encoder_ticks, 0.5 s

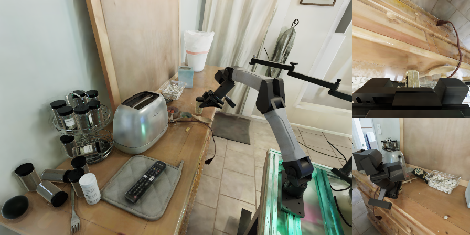R joints -39 140 136 -75 -34 113, 489 -233 63, 49 32 -81, -53 85 2, 38. Camera 233 592 511, 37 -76 -54, -89 -46 4
1602,3636,3600,1200,1663,3332,38

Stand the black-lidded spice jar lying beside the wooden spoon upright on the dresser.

1604,3640,3591,1211,1663,3335,0
